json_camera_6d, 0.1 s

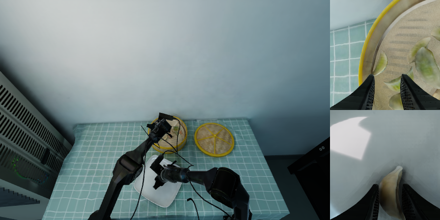R -28 381 898, -25 45 86, 63 -60 50, 25. L -54 119 1020, -24 16 96, 94 27 19, 28. Camera 950, -3 -66 -75
{"right": {"position": [-0.028, 0.381, 0.898], "rotation": [-0.737, -0.663, 0.133, 0.629, -0.599, 0.496], "gripper": 0.025}, "left": {"position": [-0.054, 0.119, 1.020], "rotation": [0.231, -0.948, 0.218, 0.943, 0.273, 0.190], "gripper": 0.028}}

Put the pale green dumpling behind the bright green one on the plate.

{"right": {"position": [-0.028, 0.381, 0.898], "rotation": [-0.737, -0.663, 0.133, 0.629, -0.599, 0.496], "gripper": 0.021}, "left": {"position": [-0.055, 0.122, 1.022], "rotation": [0.229, -0.946, 0.228, 0.941, 0.275, 0.198], "gripper": 0.027}}
